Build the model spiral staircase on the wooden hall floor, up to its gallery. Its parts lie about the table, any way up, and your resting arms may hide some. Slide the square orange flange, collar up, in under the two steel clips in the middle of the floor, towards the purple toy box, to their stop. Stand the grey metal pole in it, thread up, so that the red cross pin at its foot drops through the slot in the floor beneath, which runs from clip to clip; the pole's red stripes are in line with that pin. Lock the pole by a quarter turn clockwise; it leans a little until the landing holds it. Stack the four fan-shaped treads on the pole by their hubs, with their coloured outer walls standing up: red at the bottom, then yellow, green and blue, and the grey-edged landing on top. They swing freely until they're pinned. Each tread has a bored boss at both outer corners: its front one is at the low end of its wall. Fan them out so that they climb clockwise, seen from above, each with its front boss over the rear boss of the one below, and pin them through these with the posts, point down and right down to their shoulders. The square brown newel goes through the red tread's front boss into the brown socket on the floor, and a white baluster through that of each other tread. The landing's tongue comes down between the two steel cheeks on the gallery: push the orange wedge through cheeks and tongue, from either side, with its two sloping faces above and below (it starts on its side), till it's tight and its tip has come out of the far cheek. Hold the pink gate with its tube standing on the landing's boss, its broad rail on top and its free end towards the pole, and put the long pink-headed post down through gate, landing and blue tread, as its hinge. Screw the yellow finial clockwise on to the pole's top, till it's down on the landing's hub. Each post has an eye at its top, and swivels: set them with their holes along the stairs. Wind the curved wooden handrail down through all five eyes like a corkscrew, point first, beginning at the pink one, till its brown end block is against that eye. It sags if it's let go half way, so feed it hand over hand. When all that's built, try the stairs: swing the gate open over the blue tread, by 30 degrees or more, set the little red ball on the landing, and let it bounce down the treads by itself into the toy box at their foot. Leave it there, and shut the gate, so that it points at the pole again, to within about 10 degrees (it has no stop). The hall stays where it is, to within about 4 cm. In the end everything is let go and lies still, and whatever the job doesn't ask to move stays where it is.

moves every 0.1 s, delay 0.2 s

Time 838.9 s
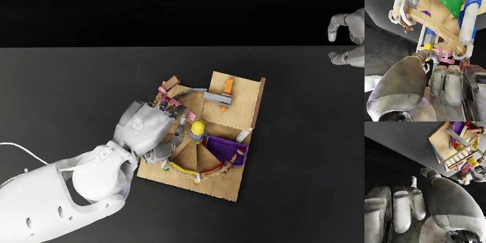C578 R571694331474596503491500400024e610629232 L495704292556580523506469595000e392651229

hold
L498499499
L497498497
L498489498
L498481499
L499483500
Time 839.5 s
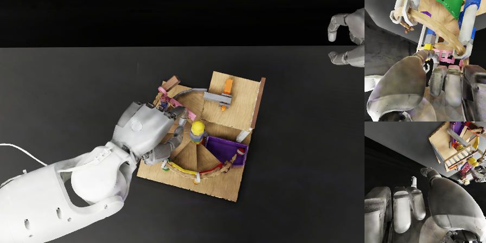C578 R571694331474596503491500400024e610629232 L494701291556580523506469595000e391650228

L499488500
L500494500
hold
hold
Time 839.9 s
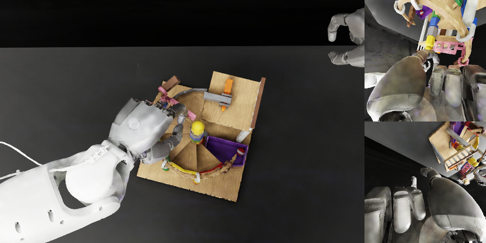C578 R571694331474596503491500400024e610629232 L494697291556580523506469595000e390648227

hold
L495493502
L491486504
L485476508
L480468511
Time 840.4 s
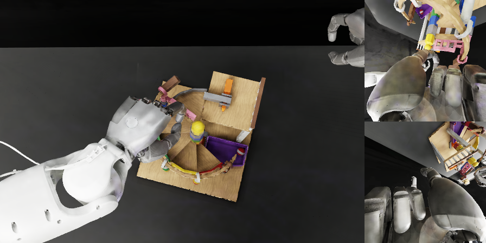C578 R571694331474596503491500400024e610629232 L492694292556580523505469595000e388646226

L483473509
L489482506
L495491502
L499498500
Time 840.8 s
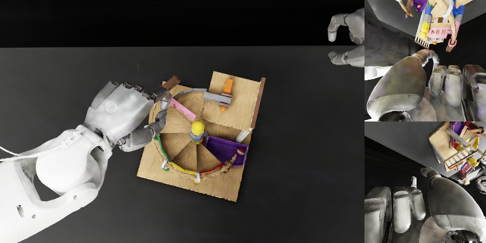C578 R571694331474596503491500400024e610629232 L485683296556580523505469595000e385642222

hold
hold
L496502504499500501500e500500500
L486507514499499504500e501499501
L474512527498498507500e501498503
